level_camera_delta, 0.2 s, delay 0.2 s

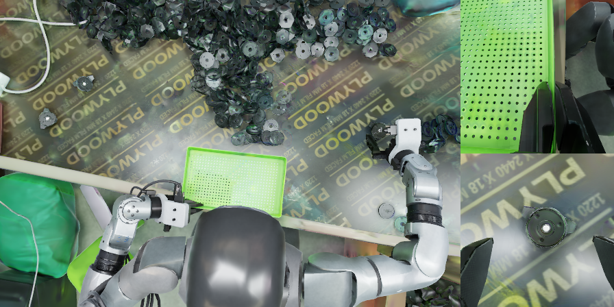R 367 796 124, -2 79 62, 100 1 2, 80. L -111 743 -55, 78 62 -3, -11 9 -99, 3. Camera 851, -5 99 10, 100 5 0

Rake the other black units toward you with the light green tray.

R500500500500500500501 L501497503501499499497
